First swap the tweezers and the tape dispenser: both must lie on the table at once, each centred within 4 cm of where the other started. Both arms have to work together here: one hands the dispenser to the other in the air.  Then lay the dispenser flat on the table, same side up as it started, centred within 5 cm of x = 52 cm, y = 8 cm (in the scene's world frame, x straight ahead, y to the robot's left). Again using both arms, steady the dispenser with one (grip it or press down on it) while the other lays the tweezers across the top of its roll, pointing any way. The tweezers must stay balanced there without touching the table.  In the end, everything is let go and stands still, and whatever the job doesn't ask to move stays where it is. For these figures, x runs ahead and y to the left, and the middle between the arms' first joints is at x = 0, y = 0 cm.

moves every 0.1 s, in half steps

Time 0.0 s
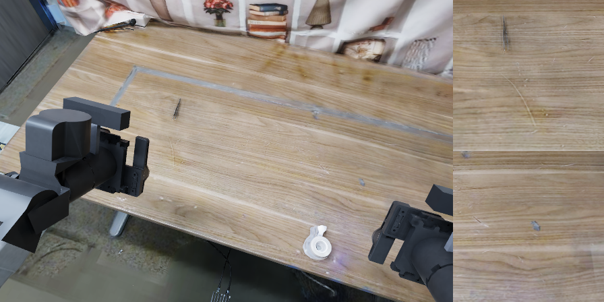C559 R574625282520568570596499474074 L455623317525569568595496469074

R494502496498498500500 L501510510502500500468
R489506489 L502518522502498500468
R479512479494494502500 L505538542504496498482
R470518468490490501500 L506564559502496498500
R468528466488488503500 L504578556498496500500
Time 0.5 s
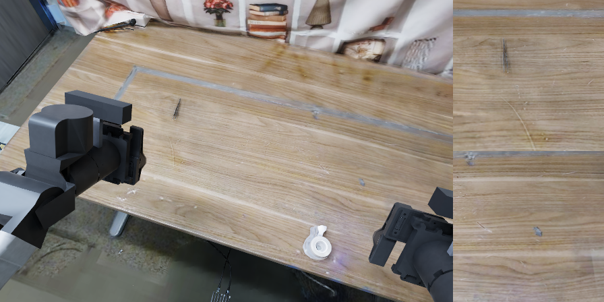C559 R573622281520566573597499475074 L456624323526564573595496469043

R463542457480488503500 L502592558496494502500
R459556449476486504500 L500588562498492500500
R458562447472486504500 L500582564502492500500
R458562441472486504500 L499586568502492500500
R456560441472484504500 L497588568502490498500
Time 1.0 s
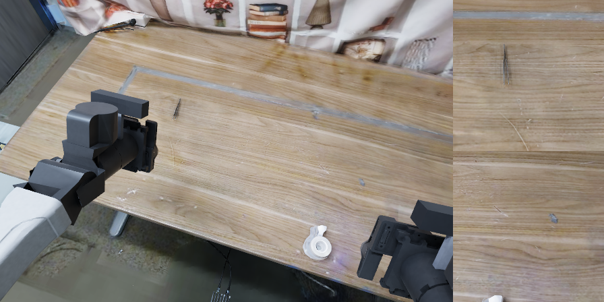C559 R567624277515568572598498481074 L459635335526562575595496470042

R458558441472486504500 L495584566502490498500
R458558441472486504500 L494588564502490500500
R458558441472484504500 L493588566502490500500
R462560441472486504500 L494586562502490500500
R464556441472486504500 L490584553500488500500
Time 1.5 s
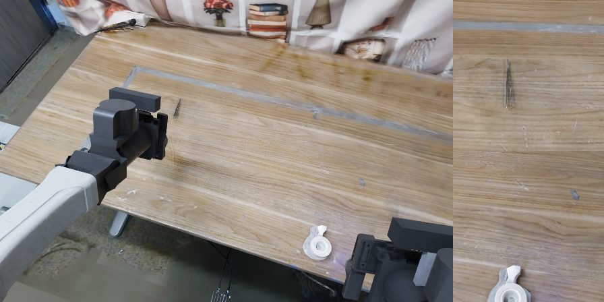C559 R561627271510572569599498488074 L460645347525558578596496472042

R468554446474488502500 L489572545500490500500
R471550450474488502500 L489562539500490500500
R475550454476490502500 L488554533500490500500
R481546457476492502500 L488548527500490500500
R483546459478494502500 L488540523498492500500
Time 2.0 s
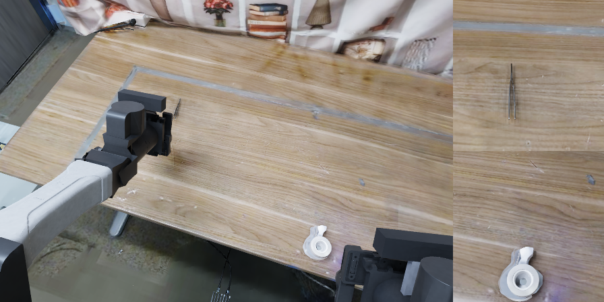C559 R557629268506575566600498493074 L461653355523556580597496474042

R485544461478494502500 L489538521498492500500
R485542463480494503500 L487538519496492500500
R487542463480494503500 L487538519496492500500
R485542463480494501500 L487538519496492500500
R485542463478494502500 L487538517498492502500
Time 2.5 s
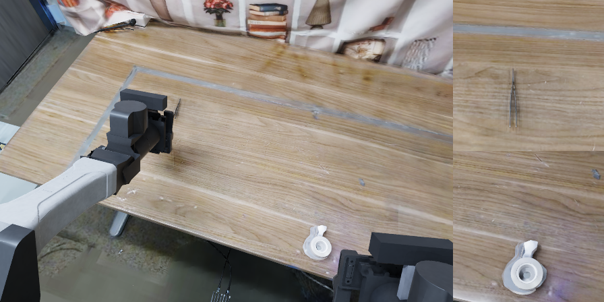C559 R555630266504576565600498495074 L461655358523554581597496475042

R486542465480494501500 L487536513496494502500
R492540467480498501500 L487532509496494502500
R492540469480498501500 L488530505494494502500
R494538470482498501500 L488530505494494502500
R494538470482498503500 L486530503494494502500
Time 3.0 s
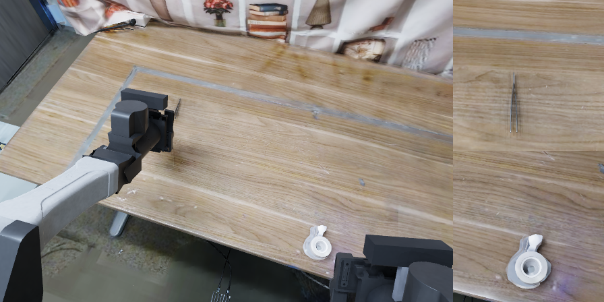C559 R555632265503577563600499497074 L461656359523554581597496476042

R496532474484498501500 L486532501494494502500
R497518484490498501500 L488530499494494502500
R498508494 L492520497496496502500
R498504498 L496512498
L498504498
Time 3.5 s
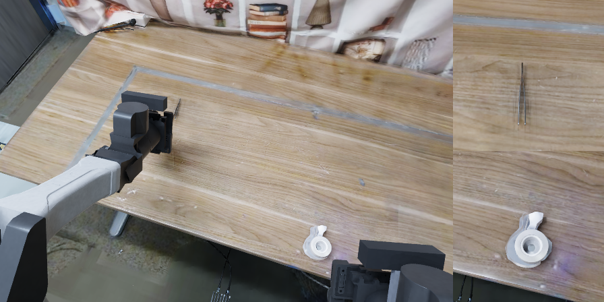C559 R554635262503581559600499497074 L460659359520556581598496478042

L498504498
L498504496
L500504496
L500504496
L498506496
L500506496
L500504496
L500504496
L500504496
R503512512504502498500 L501508508
R504524524508502499500 L503512520
R507542545516504497500 L505516540
R510546565528504496500 L508510563
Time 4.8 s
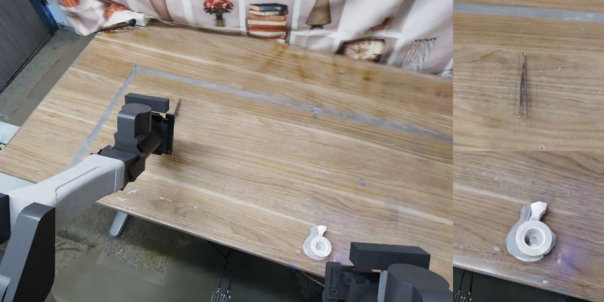C559 R554641261502582557600499498074 L460663360519558579598496479042

R511542577534506496500 L511494575
R512534589540508497500 L511488575
R513528599544508495500 L513492573
R515532603546508495500 L511500571
R514518585536510496500 L509502549
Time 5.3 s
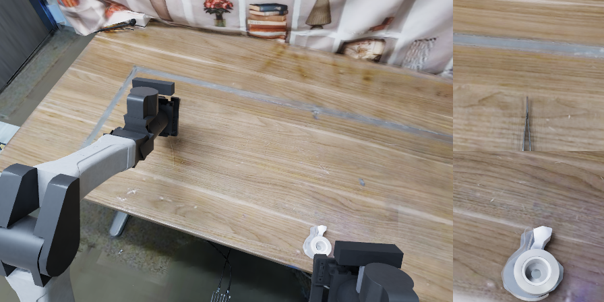C559 R554657271503574567600498498074 L462665376519554582598496480042

R516518585536510496500 L509508545
R518516591540512497500 L509512547494502502500
R518534593540512497500 L512514559494502502500
R517522573532512498500 L507512539494502502500
R517510575536512498500 L506514530492504501500
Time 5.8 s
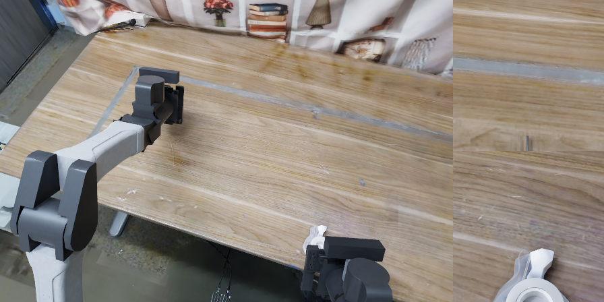C559 R555668280505566575600497496074 L463667387518553583598496481042

R517498579540512497500 L504514528492504501500
R515502571534512498500 L506510530494504502500
R512498553526510500500 L503510518492504501500
R513482543524510500500 L504508504492504501500
R512474535522510500500 L504504500492504501500
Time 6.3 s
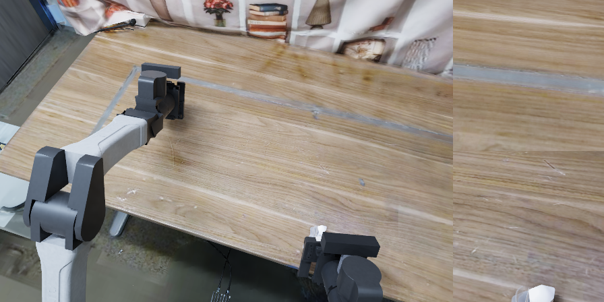C559 R556671288506556582600496495074 L463669391518554582598496481042

R510482525514510501500 L504504498494504502500
R511490517508510501500 L504502498494504502500
R509496513506508500500 L504502500494504502500
R509498513506508500500 L504504500494504500500
R507498511506508502500 L504506500
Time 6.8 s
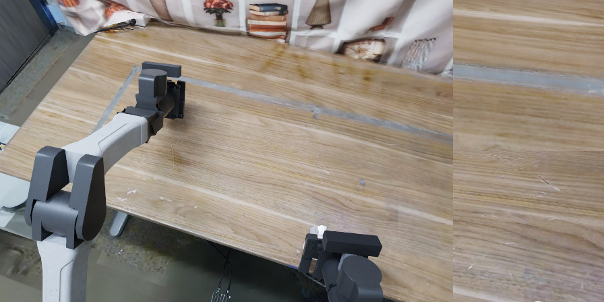C559 R557670290508553584600496493074 L464669392518555582598496481042

R505508508504506502500 L502516498
R503518508 L502526498
R504520504 L502522500
R504518502 L502520500
R504512506 L502514502
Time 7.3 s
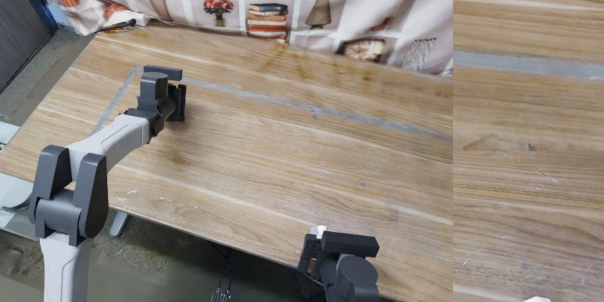C559 R557673290509553584600497492074 L464673391518557580598496481042

R503512508 L504510504
R504516506 L504512506
R504510504 L504510506
R504508506 L504510506
R504508506 L503506508506502500500
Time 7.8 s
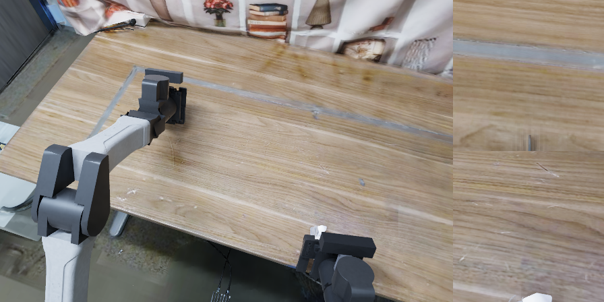C559 R557676290509553584600497491074 L464675391518559579598496481042

R504508506 L503500510508502499500
R504504504 L503498510508502499500
R504500504 L503496510508502499500
R504498504 L503498508506502498500
R504498502 L503500508506502498500
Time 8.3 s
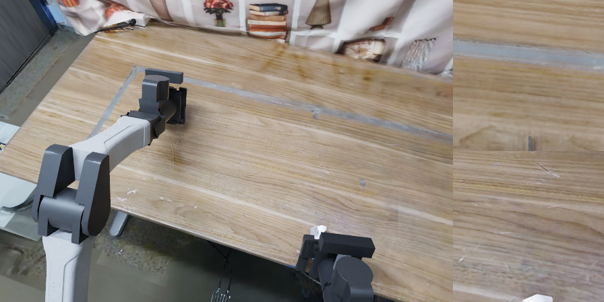C559 R557677291509552585600497491074 L464676391518558579598496481042

L503498508506502498500
L502498506
hold
hold
L500506496
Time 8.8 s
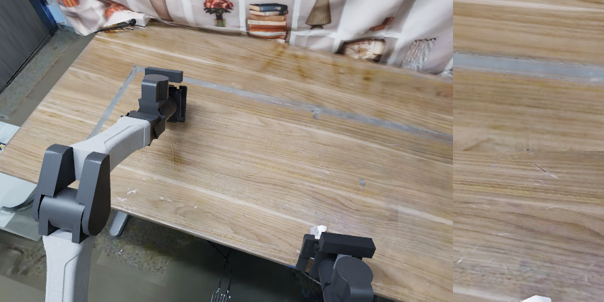C559 R557677291509552585600497491074 L464674393519555581598495480042

L500508494
L500508494
L500504496
hold
hold
hold
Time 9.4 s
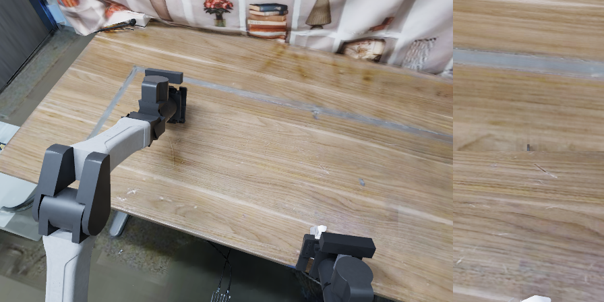C559 R557677291509552585600497491074 L464675392519556581598496480042

R500502500500500500460 L500502498500500502460
R500500500500500500460 L500502498500500502460
R500500500500500500460 L500500498500500502473
R500500500500500500460 L500498500500500500494
R500500500500500500460 L500498500500500500494
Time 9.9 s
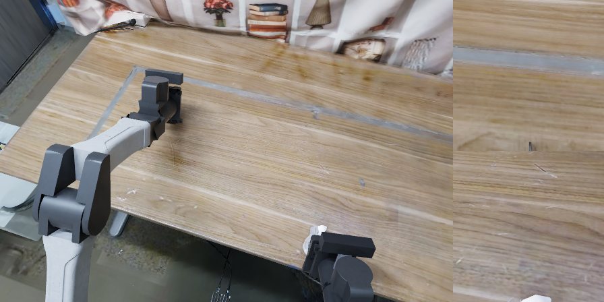C559 R557677291510552585600497490045 L464676392519556581598496479006

R500500500500500500460 L502498500500500500494
R500490500 L502488498
R502480498 L502478498
R506458498 L504456496
R508436499 L507434492
R508430503 L507426492
R508436507 L505416492
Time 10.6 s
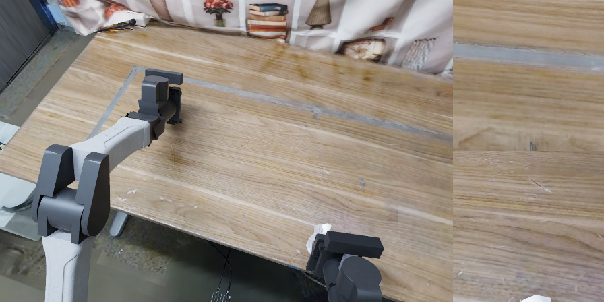C559 R558670291511551586599497489045 L464676391519558579598496480006

R502462502 L506418498
R500482496494496500490 L508420503
R498488498496496500490 L507420509508500499494
R500482502 L507420509510500497494
R500476506 L509420509510500497494
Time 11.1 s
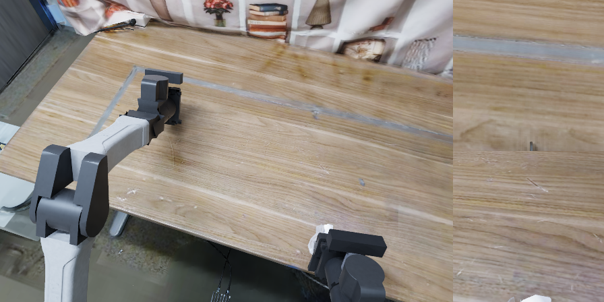C559 R559670290511553584599497489045 L463675390519560578598496480006

R500476506 L509420511510500497494
R499476508 L509424513510500497494
R499480508 L509438513510500497494
R498492504 L508468507506500498494
L504504496
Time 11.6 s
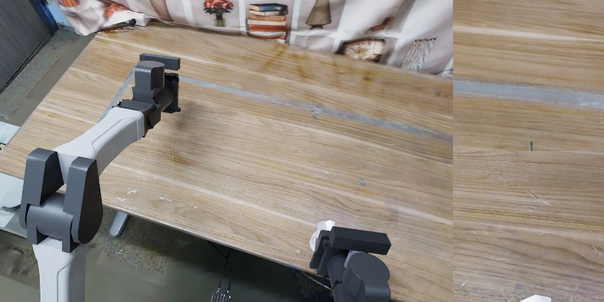C559 R559666291510552585599498490045 L464662392520554582598496479006

L502524494
L498526494
L496526496
L496526496
L496526496
L496524496
L496524496
L496524496
L496524496
R508498501500494500490 L507518484
R518494503500490500490 L518512471496502502494
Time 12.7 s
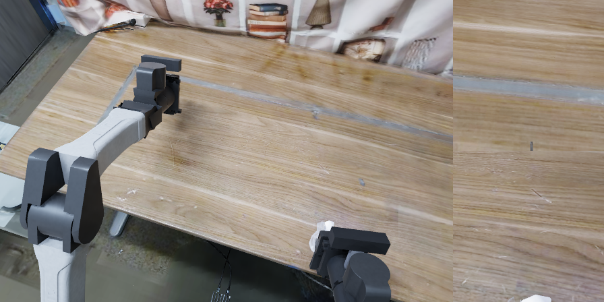C559 R559666291509552585600497492045 L465665390519556580598496479006

R530490506500480500490 L539498455498506500494
R538484509500472500490 L560470446502510498494
R533482510500466500490 L566436448510512495494
R527486512498462500490 L569402457519512493494
R520496507496458500490 L569392461525512492494
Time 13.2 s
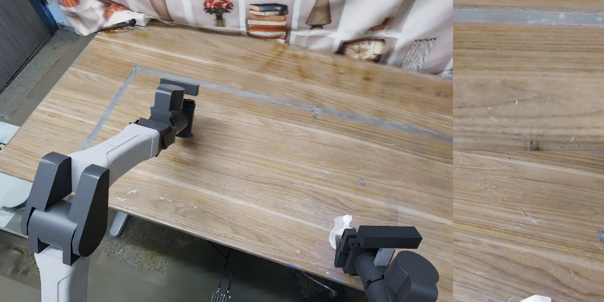C559 R568661293500549587600497502045 L473674377522565572596497473006

R520504505494456502490 L567400462525512490494
R510512499492464503490 L552416479523508490494
R510510499492464503490 L552424477521508491494
R512508499492462503490 L554426474521508491494
R524506502494462504490 L561426460521510489494
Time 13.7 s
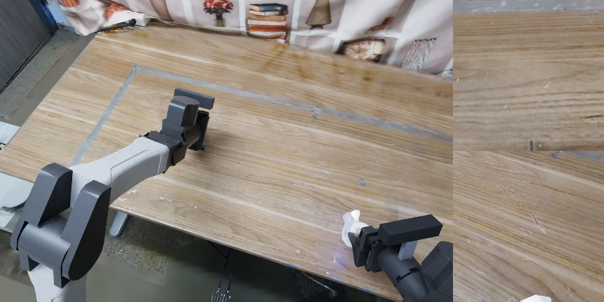C559 R575658295482550585597496523045 L484671364528565571594497465006

R520508497494470504490 L556420476523508490494
R514510495494468506490 L560418478523508488494
R514512495492464505490 L560418476523508488494
R524510498492462505490 L563422464521508487494
R518510495494470506490 L556426474521508487494
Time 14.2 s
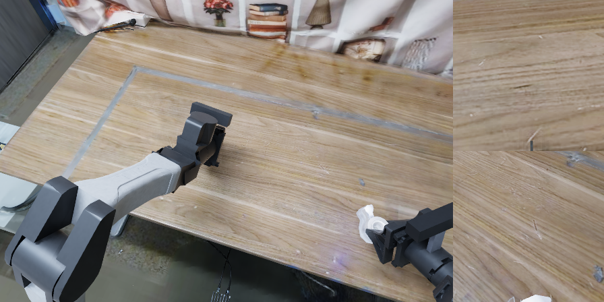C559 R583655297468550580592495540045 L495671353533565568591498458006

R509512491494468506490 L558426474521508485494
R505516488491466507490 L560428472519508485494
R515514493491464507490 L565428460519508485494
R513516489493472508490 L558426472519508485494
R499518484493470508490 L560426470519508485494
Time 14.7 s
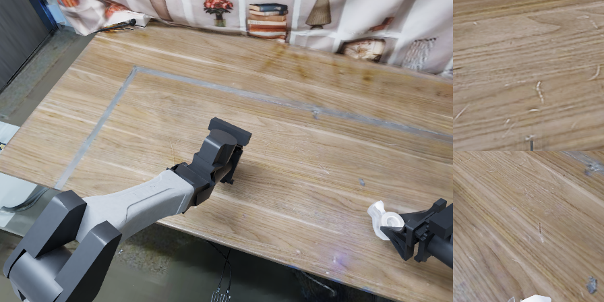C559 R589653298455551573583493556045 L505670342539564566587498451006

R487522481491468509490 L560428470519508485494
R491520487491466509490 L565430460517508485494
R493520485491472509490 L558432470517508485494
R489520481493474510490 L560432468517508483494
R483522479491472509490 L558434468515506483494
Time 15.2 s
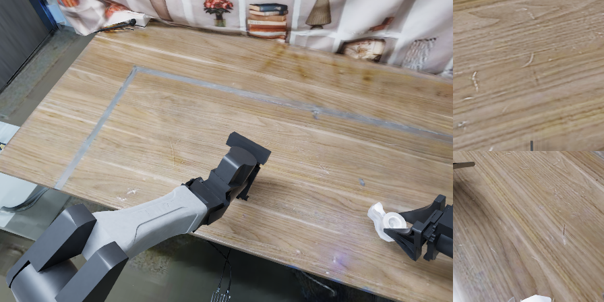C559 R589653298442551563571494570045 L514670332543564564583499445006

R485522483493470510490 L565434458515508483494
R487520485493476510490 L560432468515506483494
R485520483493482510490 L561432464515508483494
R485518483493486510490 L561432464513506483494
R491516487493488508490 L567434456513508483494
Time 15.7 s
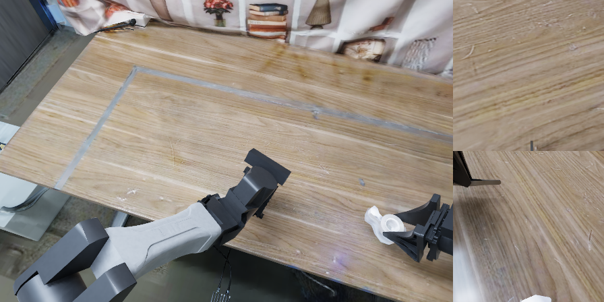C559 R588653297434551555561495579045 L524670321548563561579499439006

R495518492493490508490 L558434466513506483494
R496518494493494508490 L560434466511508483494
R496520494493498508490 L563436464511506483494
R496520494493500508490 L571436457511508483494
R498520496493500508490 L564436466511508483494
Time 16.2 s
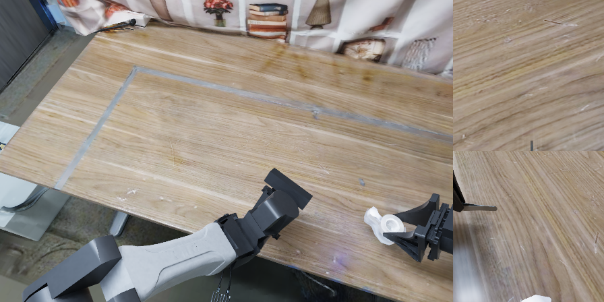C559 R587654297432551552559496581045 L533670309553563558574500433006

R500518496496500506490 L569438465509508483494
R500512498 L572440467509506483494
L581442459507506482494
L566452466507506484494
L563478462503504490494
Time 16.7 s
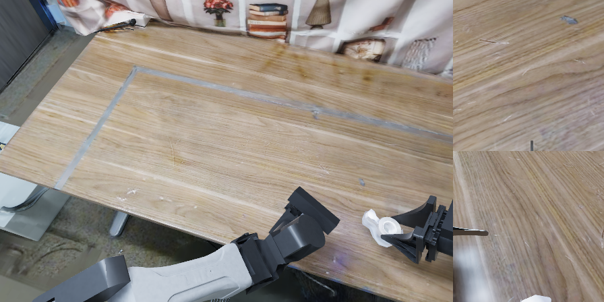C559 R587656296431551551559499581045 L544665298559559555569498428006

L557498464503502492494
L558500466503502492494
L557500464503502492494
L556492472503500488494
L547482489505498486494
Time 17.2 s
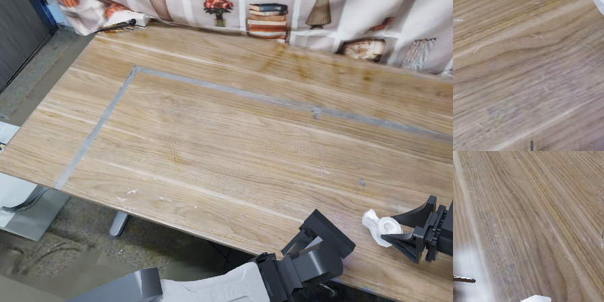C559 R587656296431550551559499581044 L550672290559561553567500426006

L538474501505496486494
L534466508505496484494
L533460512505496484494
L533460510505498484494
L534468508505500484494
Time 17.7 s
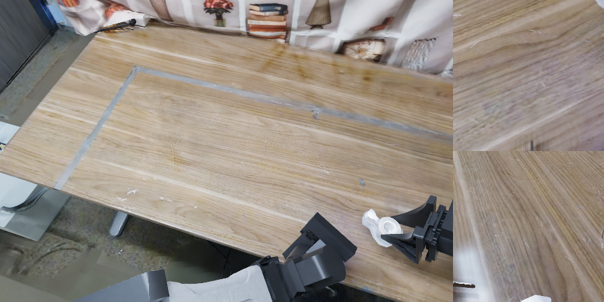C559 R587656296430550551559499581044 L551673289558561554568500427006

L534480508503500484494
L530490506503500486494
L526496506503500488494
L524496506503500488494
L522494505503500488494
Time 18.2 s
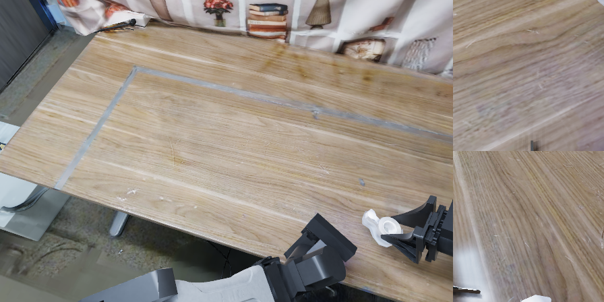C559 R587656296431550551559499581044 L552675290559560555568499427006

L522490504503500488494
L518494503503500488494
L516500503503500490494
L514500503503500492494
L510500501500500494494
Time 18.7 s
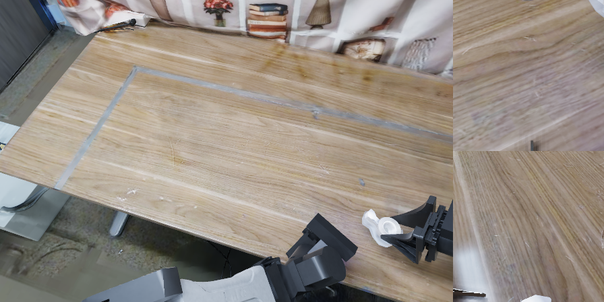C559 R587656296430550551559499581044 L554676290560557555568498427006

L506500498
L506500498
L506500498
L506500498
L506500498
L504500498
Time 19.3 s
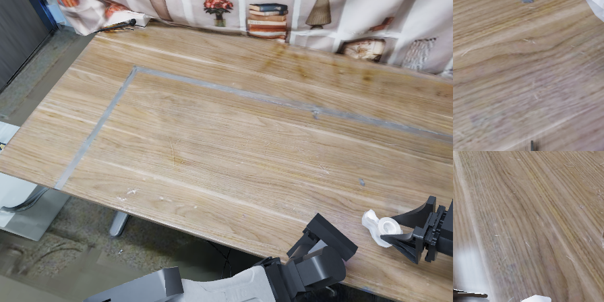C559 R587656296430550551559499581044 L554676291561557555569497427006

hold
hold
hold
L500500498500502498530
L500500498500502498530
L500500498500502500525
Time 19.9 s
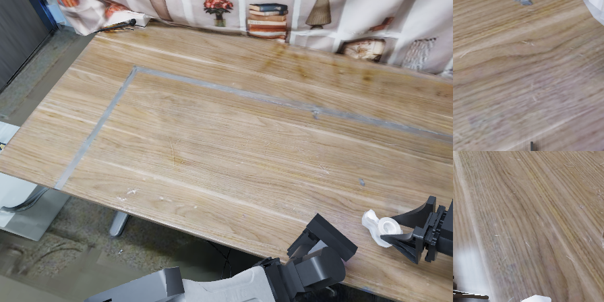C559 R587656296430550551559499581044 L555676291562556556569497427035

hold
hold
hold
hold
L496492498
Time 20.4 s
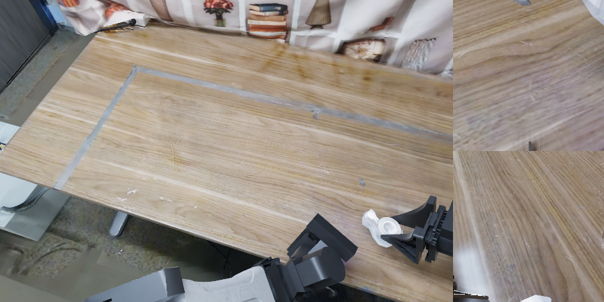C559 R587656296430550551559499581044 L555676290562556555568496427036

L496484498
L490462493
L485442489
R494500502 L469420486500504500500
R488500503500498500490 L455400489502508498500
R465500512500492500490 L437404506502518496516
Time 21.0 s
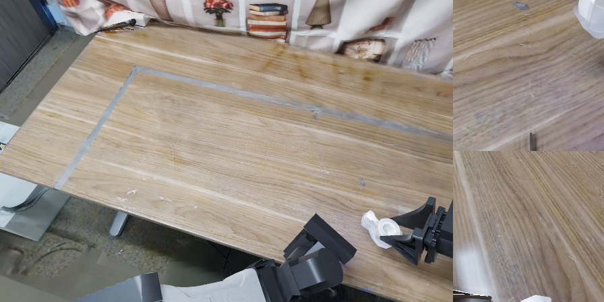C559 R586656295430550551559499581044 L551669287564556553566496425040

R446498520500488500490 L426420525502526498516
R440500524500486500490 L430446533502526500508
R430500529502484498490 L429458547504528500500
R428500533504484498490 L431460543504534498500
R430500533504486496490 L437454536504538494500
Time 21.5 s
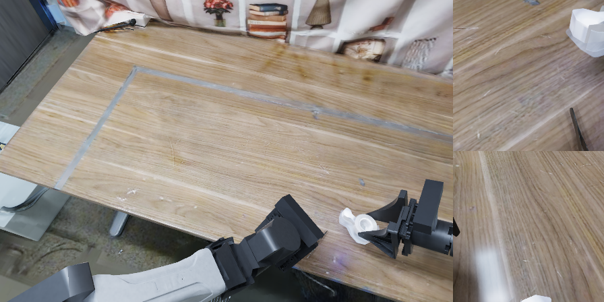C559 R573656298425550542550502587044 L536664294569559541554495416053

R425500537504484496490 L439444540507540490500
R423500539504484496490 L441440540507542488500
R429500539504486498490 L444444534509542489500
R425502537504484498490 L438448532507544490500
R423502537504484498490 L432456527506546494500
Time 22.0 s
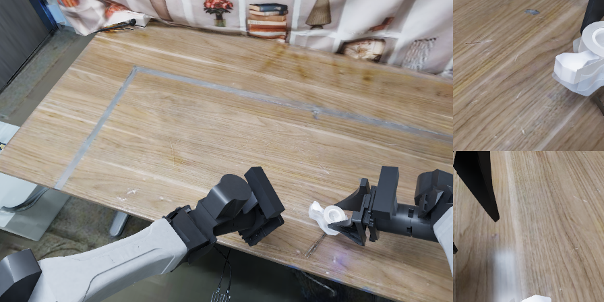C559 R557656303420551533539501592044 L524658304580555526535493407053

R425502537506486498490 L430462521504544496500
R423502541506484498490 L426462521504544498500
R421502541504484498490 L426456521504546496500
R425502541504486498490 L434448524506544494500
R425502547504484498490 L434442530507544492500
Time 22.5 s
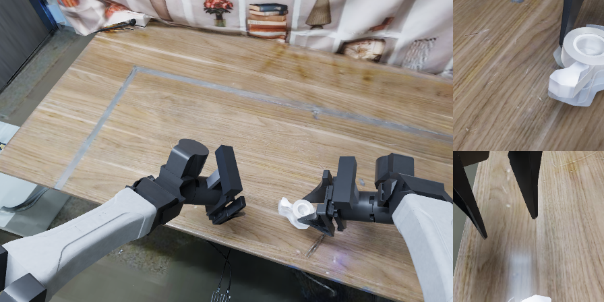C559 R540655306417551523527501596044 L509656311584553508514493401053

R424506553506484498490 L432450527506544494500
R428512551504486498490 L432466521502544498500
R431526545500488500490 L433484513498540500500
R441532540496490500490 L440492502494536502500
R453530539498492500490 L446490494494530502500
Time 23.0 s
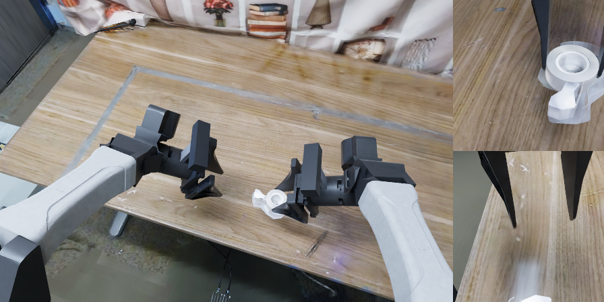C559 R526653311415550515517499599044 L498650319585551491492496400053

R461528537500492498490 L454486495496524500500
R468526532500494498490 L462482495496520500500
R474526530 L468484498498516500500
R476530526498496498490 L472484500498512500500
R478530527 L472486500498510500500
